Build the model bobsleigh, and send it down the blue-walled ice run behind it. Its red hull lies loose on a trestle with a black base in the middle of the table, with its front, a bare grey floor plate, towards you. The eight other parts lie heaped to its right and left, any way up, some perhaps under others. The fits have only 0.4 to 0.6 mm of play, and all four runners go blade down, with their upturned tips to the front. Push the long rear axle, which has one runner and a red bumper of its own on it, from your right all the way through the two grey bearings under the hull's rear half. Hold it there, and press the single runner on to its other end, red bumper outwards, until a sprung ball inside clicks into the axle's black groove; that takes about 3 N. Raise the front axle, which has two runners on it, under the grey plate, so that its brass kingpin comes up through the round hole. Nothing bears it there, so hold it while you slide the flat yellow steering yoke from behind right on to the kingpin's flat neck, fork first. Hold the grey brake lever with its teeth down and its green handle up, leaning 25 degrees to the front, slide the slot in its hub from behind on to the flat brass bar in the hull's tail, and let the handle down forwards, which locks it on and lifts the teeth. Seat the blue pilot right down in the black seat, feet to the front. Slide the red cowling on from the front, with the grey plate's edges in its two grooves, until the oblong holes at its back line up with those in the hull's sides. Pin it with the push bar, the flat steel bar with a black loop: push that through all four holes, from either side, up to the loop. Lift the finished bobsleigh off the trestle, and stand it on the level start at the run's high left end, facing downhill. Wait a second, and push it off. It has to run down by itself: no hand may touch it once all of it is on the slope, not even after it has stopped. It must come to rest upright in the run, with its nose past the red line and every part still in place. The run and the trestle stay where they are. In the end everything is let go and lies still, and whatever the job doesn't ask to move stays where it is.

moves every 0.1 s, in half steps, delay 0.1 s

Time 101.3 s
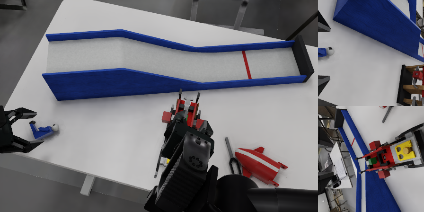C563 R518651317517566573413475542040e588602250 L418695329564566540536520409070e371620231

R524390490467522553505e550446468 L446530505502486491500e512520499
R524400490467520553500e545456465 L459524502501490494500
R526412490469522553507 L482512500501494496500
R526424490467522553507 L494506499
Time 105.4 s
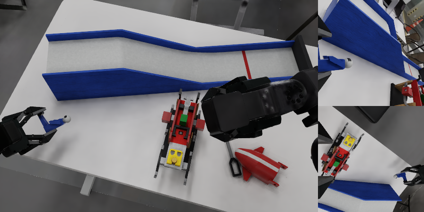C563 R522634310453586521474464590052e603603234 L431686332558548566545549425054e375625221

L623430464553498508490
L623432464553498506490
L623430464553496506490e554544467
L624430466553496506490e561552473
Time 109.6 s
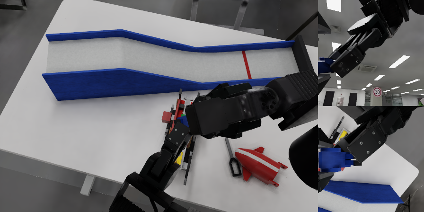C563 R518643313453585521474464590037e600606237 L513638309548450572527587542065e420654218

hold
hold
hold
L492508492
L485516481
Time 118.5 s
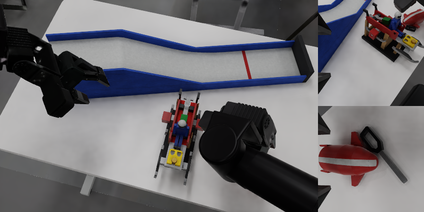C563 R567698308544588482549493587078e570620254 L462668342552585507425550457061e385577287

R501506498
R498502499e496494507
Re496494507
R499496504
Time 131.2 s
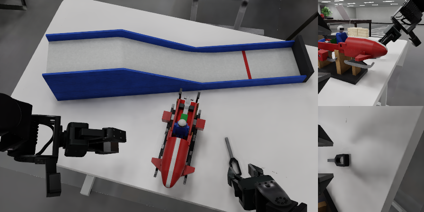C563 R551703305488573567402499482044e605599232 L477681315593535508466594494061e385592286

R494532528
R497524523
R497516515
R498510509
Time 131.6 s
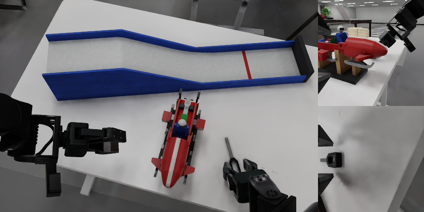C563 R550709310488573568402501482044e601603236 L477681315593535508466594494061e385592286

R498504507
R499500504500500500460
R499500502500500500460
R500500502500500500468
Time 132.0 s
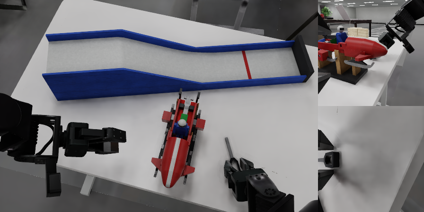C563 R550710311488573568402501482028e600604237 L477681315593535508466594494061e385592286

R500500502500500500477
R500500502500500500477
R500500500500500500477
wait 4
R500476500 L517498510499500504500
R500454500 L532496521498500509500
R499434506510494491490 L561488541498502517500
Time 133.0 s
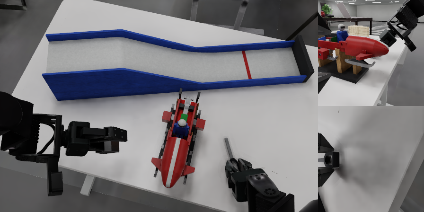C563 R549708310488573567402501482024e601603237 L479681316592537508463593493061e386591287

R498428507521486483490 L579486555497502523500
R496448501530476470490 L591478563498504525500
R498468499538470460490 L589482561498502525500
R492480494541466457490 L577482554499502521500
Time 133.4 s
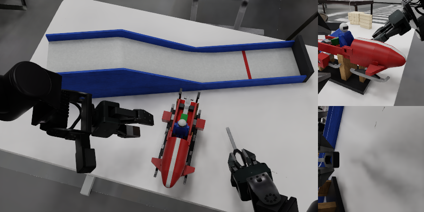C563 R549695312490561578406521472024e603598236 L494679326585553506448585489061e397588295

R490480494541466457490 L564486544498502519500
R493482496541468457490 L543490533499500515500
R495480497541468455490 L535492525500502508500
R495482497541466455490 L515498513
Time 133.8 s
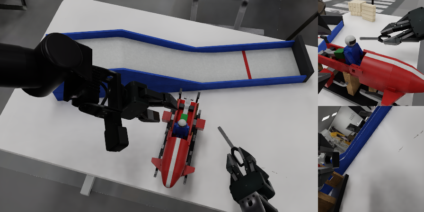C563 R547690311485538591427559464024e600599239 L505677334577563504438577488061e408584301

R496480499541466455490 L508498506
R496480499541468455490
R494480499543466457490
R494480499543466457490
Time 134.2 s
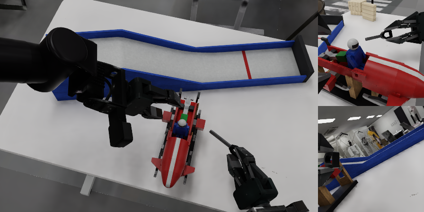C563 R545686311471515594459587473024e596599244 L507677335577564504437577489061e411584302

R498480499541468455490e467492535
R489484498539470458490e460492538
R486490501538470460490
R476514504519482477490
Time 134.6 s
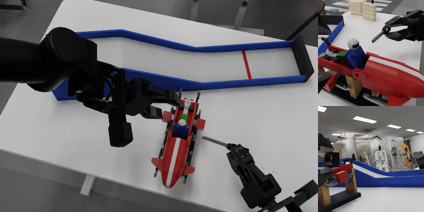C563 R543681311452499588492600496024e590599250 L506677335577564504437577489061e411584302

R471534507504494493490
R476524502
R492508500e485506508
Re491498506
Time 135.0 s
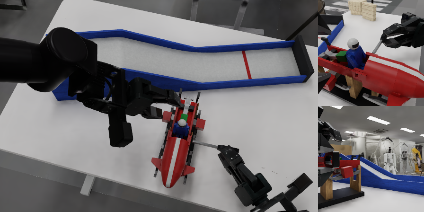C563 R538685311447498585498600501024e585603253 L507677335577564504437577489061e411584302

hold
hold
hold
R501498504
R501498504500500498490
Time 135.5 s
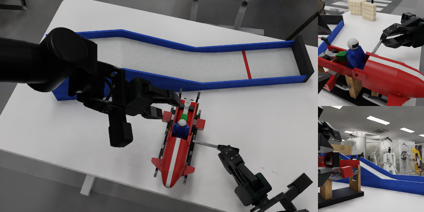C563 R538685312447498585498600501024e584602254 L507677335577564504437577489061e411584302

hold
hold
hold
hold
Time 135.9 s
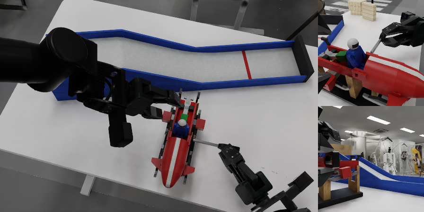C563 R539685312447499585499600501024e584602254 L507677335577564504437577489061e411584302

R496500499
R492500500498502499490
R488500501
R486496503
R491498504
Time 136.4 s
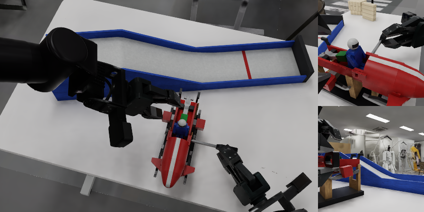C563 R537685312448500585500600500024e584601254 L507677335577564504437577489061e411584302

R494498501
R494498501
R494498501
R494496501
R494496501
R496498501
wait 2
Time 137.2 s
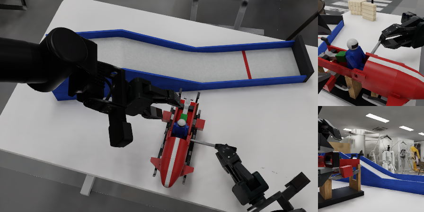C563 R537685312448500585500600500024e584601254 L507677335577564504437577489061e411584302

hold
R504498499
R510500498
R516500498
R516502498
R514502499
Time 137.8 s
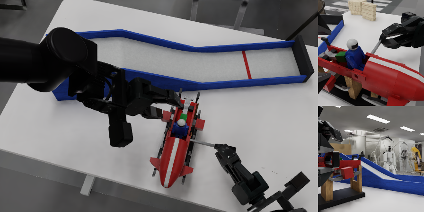C563 R537685312447499585499600500024e584601254 L507677335577564504437577489061e411584302

R510504498
R510504498
R508502500
R506502501
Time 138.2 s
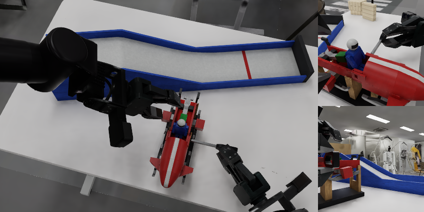C563 R538685312447500585499600500024e584601254 L507677335577564504437577489061e411584302

hold
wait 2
R498500499
R493500496500504500490
R489500496
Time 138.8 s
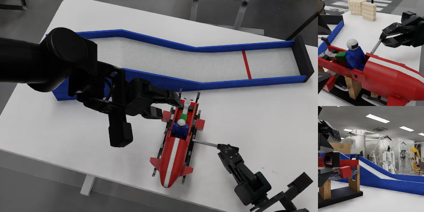C563 R538685312448500586500600500024e584601254 L507677335577564504437577489061e411584302

R485498499
R486498501
R484500502
R488500501
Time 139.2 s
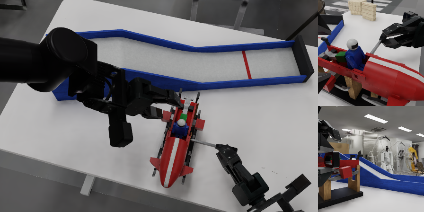C563 R537685312449500586500600500024e584602254 L507677335577564504437577489061e411584302

R492500500
R496500501
R496500501
R494500499
R496500499
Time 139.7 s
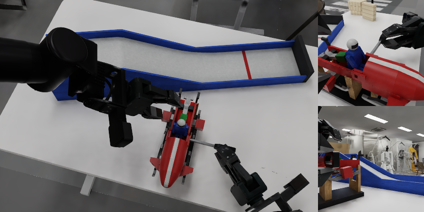C563 R536685312449500586500600500024e583602255 L507677335577564504437577489061e411584302

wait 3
R496500501
R492500502
R490500502
R490502502
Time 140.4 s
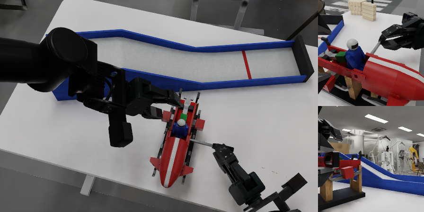C563 R535685312449500586500600500024e583602255 L507677335577564504437577489061e411584302

R494502501
hold
hold
hold
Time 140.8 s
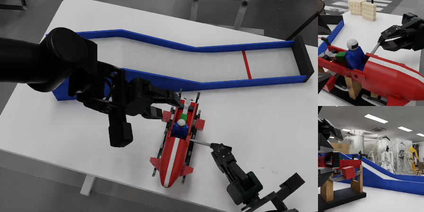C563 R534685312449500586500600500024e582602255 L507677335577564504437577489061e411584302

R490500502
R479500505499500502490
R471500507
R471500507
R479500505
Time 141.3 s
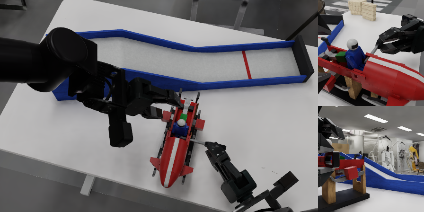C563 R530685314449500586499600500024e581603256 L507677335577564504437577489061e411584302

R482500504e504508493
R484500504e508510492
R488500503
R488500503
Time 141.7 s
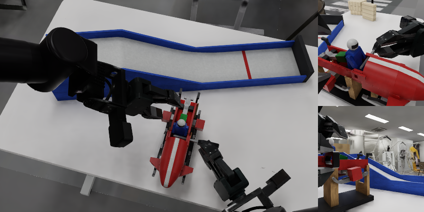C563 R526685315449500586499600500024e580604255 L507677335577564504437577489061e411584302

R490500502
R488500503
R488500503
R492500502
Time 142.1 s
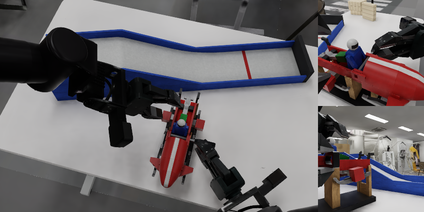C563 R524685315449500586499600500024e580605256 L507677335577564504437577489061e411584302

hold
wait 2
R496500501
R492500502
R488500503
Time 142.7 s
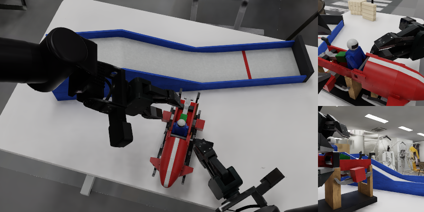C563 R523685315449500586499600500024e579605256 L507677335577564504437577489061e411584302

R488500503
R494500501
Re509504494
Re509502494
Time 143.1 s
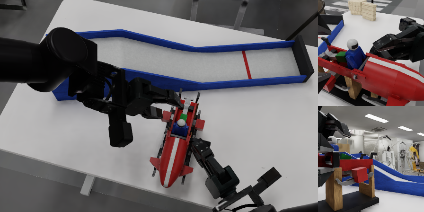C563 R521685316449500586499600500024e578606256 L507677335577564504437577489061e411584302

hold
hold
hold
hold
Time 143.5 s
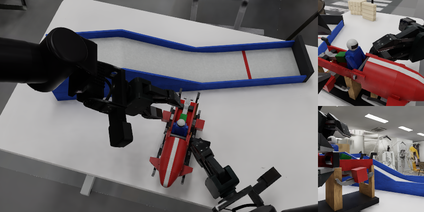C563 R521685316449500586499600500024e579606256 L507677335577564504437577489061e411584302

R500500500500500500518
R500500500500500500518
R500500500500500500516
R500500500500500500505
hold
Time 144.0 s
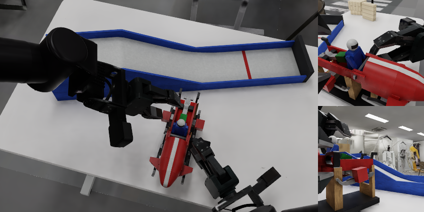C563 R521685316449500586499600500040e579606256 L507677335577564504437577489061e411584302

hold
hold
R510500483 L501488496503504512500
R521500466 L504474493503508522500
R540494445497502505500 L516452488506516535500
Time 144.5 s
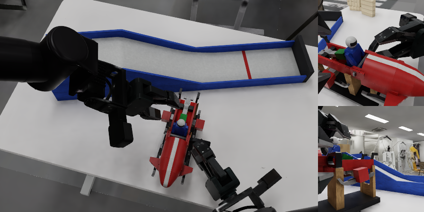C563 R522685314449500586498600500041e581606255 L506676335573569503432573490061e412582303

R554486434494506510500 L517446486509522547500
R567460443482518529500 L523450482510526551505
R572436456472526548500 L519464485510524551505
R577420467472530554505 L517484486509524553507
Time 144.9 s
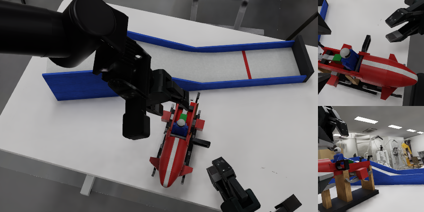C563 R535678301459501591477597489041e593599246 L509668330541591498409541507064e425569304

R577420469472532554505e576428430 L516494488509524553505
R573424470472532554500e570430422 L514508490509520545500
R571426471472530554500 L513516493507516537500
R566440474472532554500 L507520494504512526500
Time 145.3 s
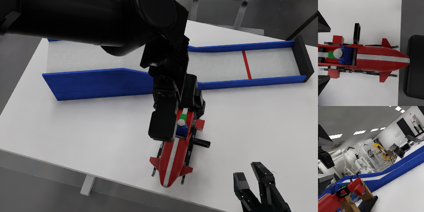C563 R548665295476508597443579479045e606588233 L512668328511599499403511521069e442565305

R559452480471532552500 L507518494502510518500e529530501
R548462484472530554500 L498510500502504510500e501528506
R546464487474532554500 L505504497
R544468487474532554506
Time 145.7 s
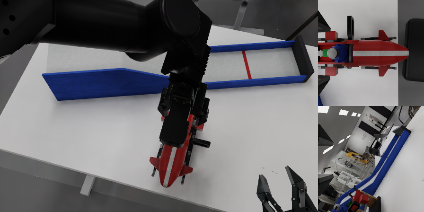C563 R559657291492524597413546482045e615580213 L512671327500600500404500526069e449569305

R542468488474532554506
R543466490474532554506 Le487516505
R541464490476532553500e496494382 Le485520506
R534470496478532553500e493468436
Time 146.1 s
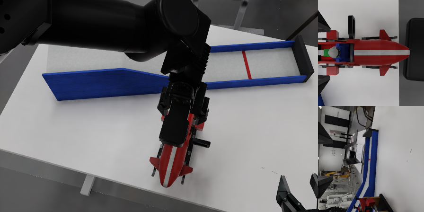C563 R567653287501544590400506498052e617576193 L512671327500600500404500526069e447570305

R531476501476532555500
R528484506475530551500
R526496504472528548500
R520500506473528550505 Le489518505
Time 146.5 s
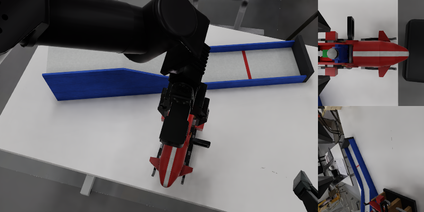C563 R572652286499562578409467524052e616567187 L513671327500600500404500526069e446571305

R522498507475530549505e496488482 Le487520505
R525498510475530549506
R523498511475530551500
R520508516475530551500
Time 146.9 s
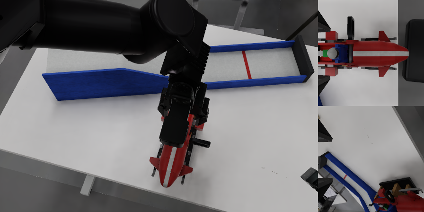C563 R575654285487575564434445551058e615566185 L512671327500600500403500526069e445573306

R515518519473532552500
R510532518474530547500
R504526516485520532500 Le490516502
R495542514480520536500e502454578 Le490518502
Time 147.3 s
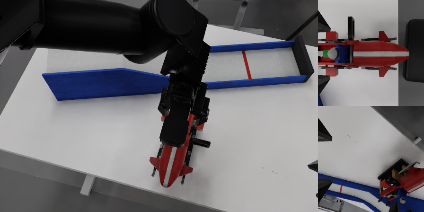C563 R576657289472579555467438572059e617576185 L512671327500600500404500526069e445573306

R490556517472526546500
R494566520468528549500
R493562514471524544500
R497552513478520536500
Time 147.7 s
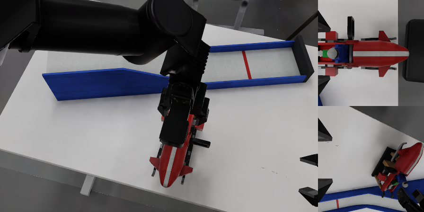C563 R574665293455575548502447585059e617571201 L512671327500600500403500526069e444575306

R498538509483514525500
R499528506488510517500
R499514502494506510500
R502508500 Le496510501
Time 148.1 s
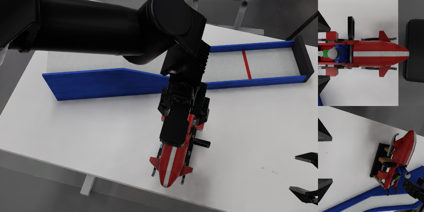C563 R573672295447572545519458589059e616574210 L512671327500600500404500526069e444575306

Le496510501
hold
hold
hold
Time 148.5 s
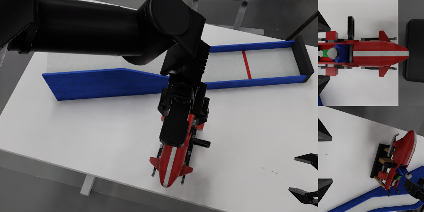C563 R573672294447572545520459589059e616575210 L512671327500600500403500526069e443576306

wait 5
L500520502
L500540502499498502500
L501554498
L501554498
L500554498
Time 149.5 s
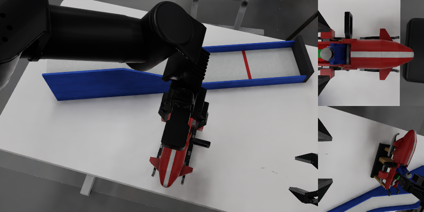C563 R573672295447572545520459589059e616575210 L513679327499600500403499526069e446581306

L500554498
L498544499
L500532498e501532498
L500518500e496526499
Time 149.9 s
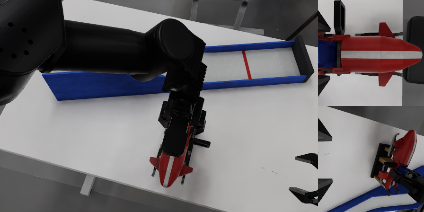C563 R573672295447572545520459589059e616575210 L513687327499600500403499526069e448586306

L501512496
L500504500500500500460
L500502502500500500460
L502500501500500500460
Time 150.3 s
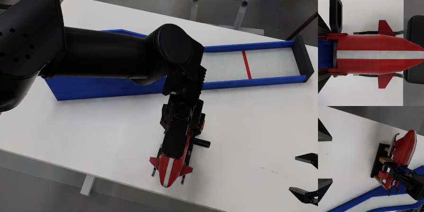C563 R573672295447571545520459589059e616575210 L512689327499600499403499526050e447589306

L500500502500500500460
L500500500500500500460
L500500500500500500460
hold
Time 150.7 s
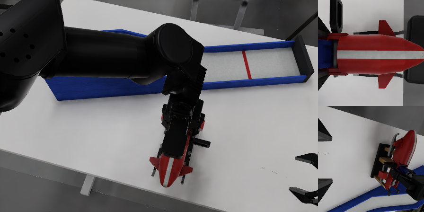C563 R573672295447571545520459589059e616575210 L512689327499600499403499526050e447589306

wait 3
L500498500
hold
L500498500
L500496500
L500494500
L500494500
L500494502e490510500
L500494502e488510501
L502492500
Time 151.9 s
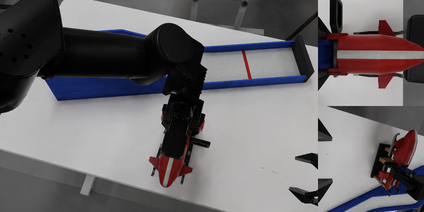C563 R573672295447571545520459589059e616575210 L512689327499600499403499526050e447590306

L502488501
L502478501
L500470502
L503454503
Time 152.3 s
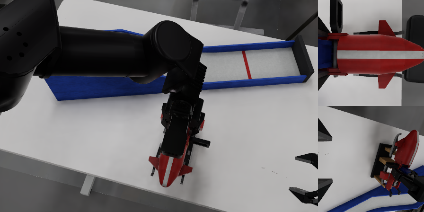C563 R573672295447571545520459589059e616575210 L512687326498600499403498526050e446589306

L505442503
L505424505
L505414505
L493402514503490497490
